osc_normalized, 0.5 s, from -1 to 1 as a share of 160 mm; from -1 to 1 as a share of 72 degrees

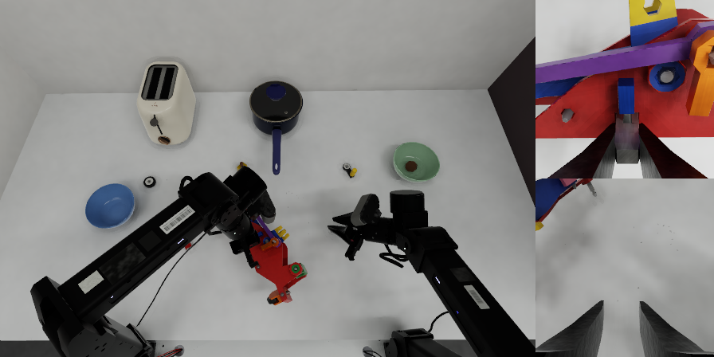R 283 -159 89, 32 73 -60, 81 -54 -24, 25. L 238 51 124, -4 -20 -98, -92 -38 11, 14. Camera 56 -1 805, 44 1 -90, 0 -100 -1

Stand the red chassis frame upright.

[-0.003, 0.004, -0.008, 0.000, 0.000, 0.000, 0.41, -0.001, -0.052, -0.113, -0.378, -0.065, -0.008, 1.00]
